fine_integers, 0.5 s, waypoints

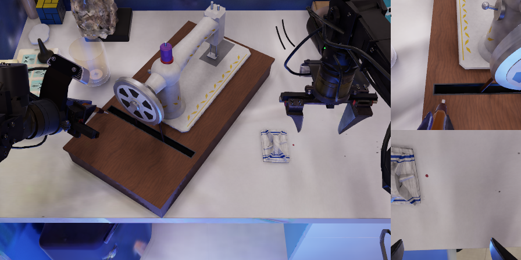R 402 -307 97, -14 3 -99, -21 -98 0, 75. L 508 113 129, 57 -57 -59, -70 -72 2, 12. Camera 0 0 745, 56 -10 -82, -18 -98 -1
40233,-30683,9711,-31041,3221,2183,7535,50823,11316,12860,23364,-9347,11776,1189

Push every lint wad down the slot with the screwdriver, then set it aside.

40236,-30682,9720,-31041,3220,2171,7621,52347,15621,12262,22642,-9027,12753,848
